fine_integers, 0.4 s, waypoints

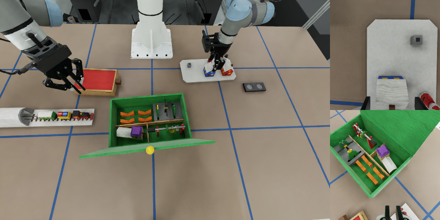R 504 -259 252, 22 26 -94, 76 -65 -1, 15. L 249 337 79, 0 0 -100, -100 -6 0, 76. Camera 804 7 707, -41 7 -91, 6 100 5
50388,-25919,25229,-26881,-12300,-4682,1506,24919,33741,7911,22820,-21581,-87,7590

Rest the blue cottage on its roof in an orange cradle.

50406,-25926,25240,-26882,-12300,-4683,1556,24942,33702,5924,22839,-21565,-99,7615
